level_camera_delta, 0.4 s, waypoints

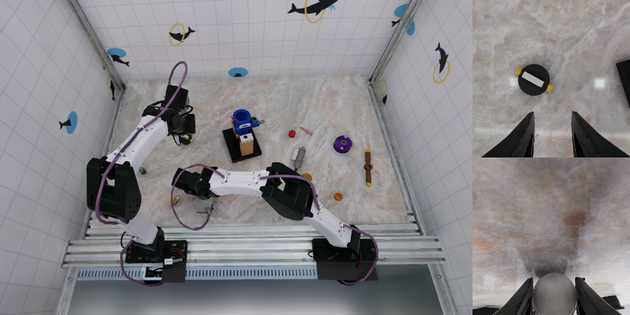R -146 927 416, -8 86 51, -99 -12 4, 31. L -218 791 576, 0 86 51, 100 -1 2, 28. Camera 945, -4 87 49, 100 4 0

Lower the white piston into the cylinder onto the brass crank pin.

R510440500494507512493 L550505555522491443509
